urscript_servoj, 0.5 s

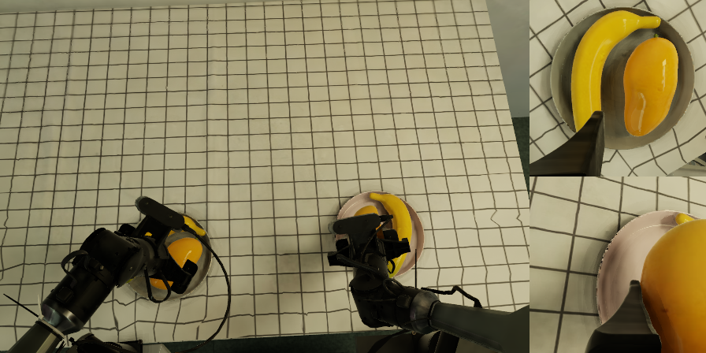R joints 63 77 -27 -56 49 95, 213 -182 77, 60 -17 -78, 9 -96 28, 59. L joints -35 61 -43 1 63 -1, 172 197 136, 17 -11 -98, -53 -85 0, 100. Camera 23 19 972, 33 -1 -94, -3 -100 0
servoj([1.0931, 1.3379, -0.4674, -0.9842, 0.8495, 1.6530]) # right
rq_move(104) # right
servoj([-0.6028, 1.0730, -0.7458, 0.0213, 1.0969, -0.0160]) # left
rq_move(1) # left

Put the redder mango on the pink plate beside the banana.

servoj([0.9696, 1.5346, -0.3843, -1.3199, 0.6492, 1.9815]) # right
rq_move(207) # right
rq_move(0) # left
